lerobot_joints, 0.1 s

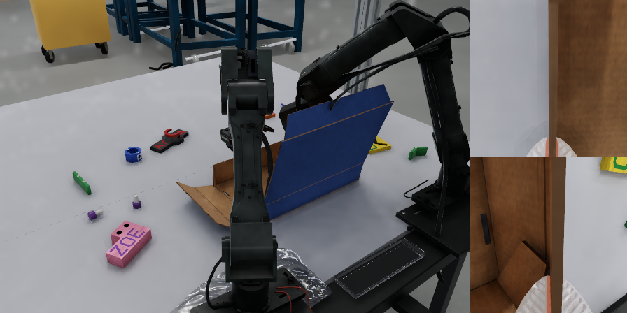R joints 44 111 71 -79 25 51, 218 -186 81, -5 -62 -78, 0 -78 62, 2. L joints -29 137 113 -68 3 58, 378 43 36, -6 -1 -100, -100 0 6, 3. Camera -404 589 625, 71 -48 -51, -56 -83 0
{"right_j1.pos": 43.6, "right_j2.pos": 111.5, "right_j3.pos": 71.2, "right_j4.pos": -79.2, "right_j5.pos": 25.2, "right_j6.pos": 50.6, "right_grip.pos": 3, "left_j1.pos": -28.8, "left_j2.pos": 136.5, "left_j3.pos": 113.0, "left_j4.pos": -68.4, "left_j5.pos": 3.0, "left_j6.pos": 58.1, "left_grip.pos": 3}

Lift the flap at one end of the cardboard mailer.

{"right_j1.pos": 45.8, "right_j2.pos": 118.8, "right_j3.pos": 75.7, "right_j4.pos": -84.5, "right_j5.pos": 29.5, "right_j6.pos": 58.2, "right_grip.pos": 0, "left_j1.pos": -28.8, "left_j2.pos": 135.9, "left_j3.pos": 113.9, "left_j4.pos": -68.1, "left_j5.pos": 1.1, "left_j6.pos": 58.5, "left_grip.pos": 0}
